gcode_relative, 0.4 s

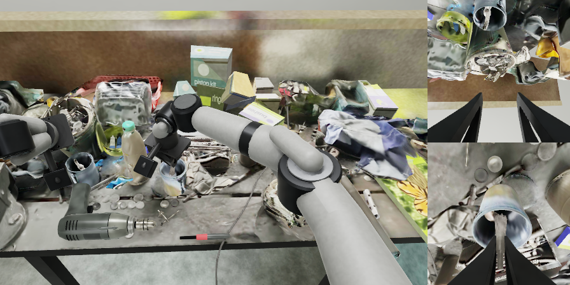R 510 123 113, 7 -5 -100, 52 86 -1, 9. L 469 379 257, 67 30 -68, -41 91 0, 39. Camera -28 38 743, 70 -3 -72, -3 -100 1

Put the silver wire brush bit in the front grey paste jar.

T1 G91 G1 X-0.4 Y0.3 Z-19.3 A0.0 B-0.1 C0.0 S0.0
T2 G91 G1 X0.0 Y0.0 Z0.0 A0.0 B0.0 C0.0 S40.8
